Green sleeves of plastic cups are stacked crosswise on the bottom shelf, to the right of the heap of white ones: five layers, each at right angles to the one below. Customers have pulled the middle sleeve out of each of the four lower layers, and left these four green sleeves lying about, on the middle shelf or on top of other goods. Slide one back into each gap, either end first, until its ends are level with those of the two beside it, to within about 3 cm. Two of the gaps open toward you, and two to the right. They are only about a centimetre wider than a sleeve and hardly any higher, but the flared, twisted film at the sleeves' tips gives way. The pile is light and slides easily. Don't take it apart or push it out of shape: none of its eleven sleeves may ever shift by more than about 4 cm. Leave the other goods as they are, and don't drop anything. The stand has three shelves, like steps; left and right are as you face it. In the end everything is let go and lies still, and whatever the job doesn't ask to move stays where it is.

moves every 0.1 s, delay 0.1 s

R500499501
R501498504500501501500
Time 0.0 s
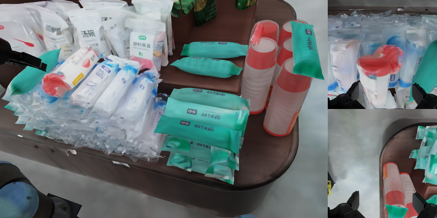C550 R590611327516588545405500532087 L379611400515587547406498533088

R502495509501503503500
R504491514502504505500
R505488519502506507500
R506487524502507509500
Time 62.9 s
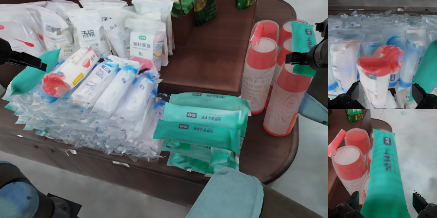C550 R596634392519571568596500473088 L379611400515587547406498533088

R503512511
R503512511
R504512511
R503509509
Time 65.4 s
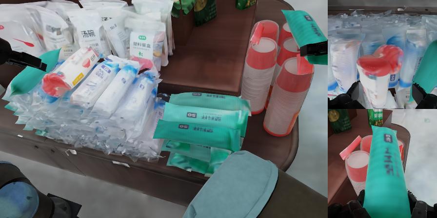C550 R600626394499570572600500501067 L379611400515587547406498533088

R504487487502477500490
R505488487502477500490
R505489487502477500490
R505489487502477499490
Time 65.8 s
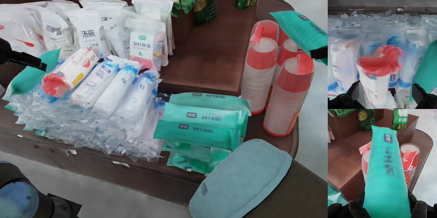C550 R601622389479569570596500530067 L379611400515587547406498533088

R504488487502477500490
R505488487502477500490
R505489486502477500490
R505490486502477500490
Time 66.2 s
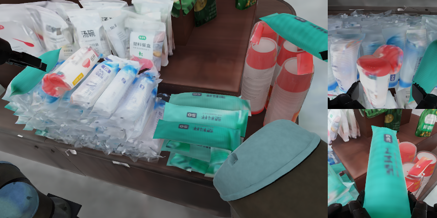C550 R603617383457567561581499559067 L379611400515587547406498533088

R505489486501477500490
R506489486501477500490
R505489486501477500490
R505490486502477501490
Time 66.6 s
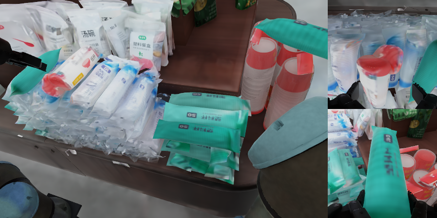C550 R604614379443566548563498577067 L379611400515587547406498533088

R505491488502479501490
R505493489501482501490
R503496494501490500490
R501498498500495500490
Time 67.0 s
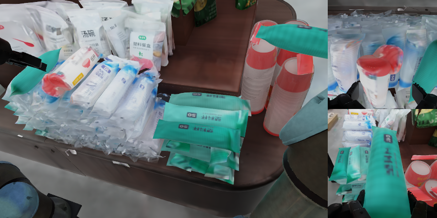C550 R606611375432565534542497591067 L379611400515587547406498533088

hold
hold
hold
hold
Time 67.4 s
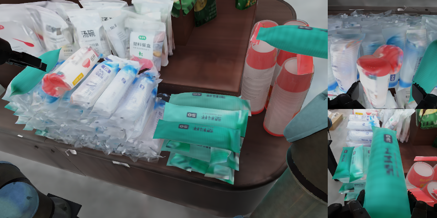C550 R606611374431565532540497592067 L379611400515587547406498533088

R503507499
R510525497
R519552492
R524579486499499500490
R524600478
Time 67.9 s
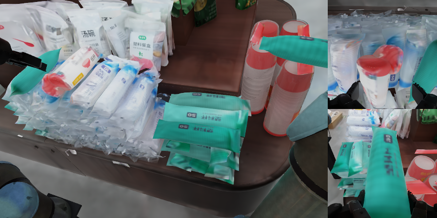C550 R610622373431565532540497592067 L379611400515587547406498533088

R519613470498498500490
R510619462
R498618456499498500490
R487610453499498500490
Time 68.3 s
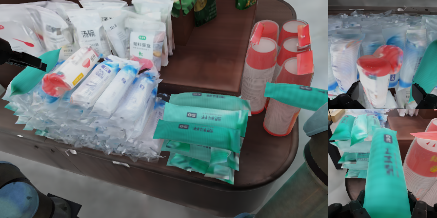C550 R616663362430565530538499592067 L379611400515587547406498533088

R479597454
R475580458499498501490
R476559466
R484536479
